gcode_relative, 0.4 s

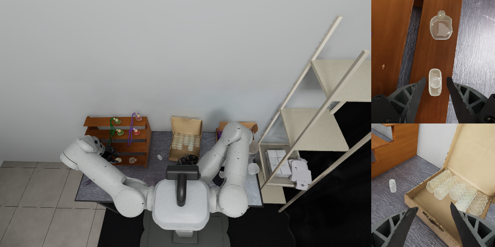R 313 23 166, 73 35 -59, 55 -81 20, 51. L 320 458 91, 7 -33 -94, -98 -19 0, 35. Camera -170 -35 1308, 54 3 -84, 3 -100 -2

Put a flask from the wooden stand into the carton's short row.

T1 G91 G1 X0.0 Y0.0 Z0.0 A0.0 B0.0 C0.0 S52.0
T2 G91 G1 X0.0 Y-0.2 Z0.2 A-0.1 B-0.1 C0.0 S3.2
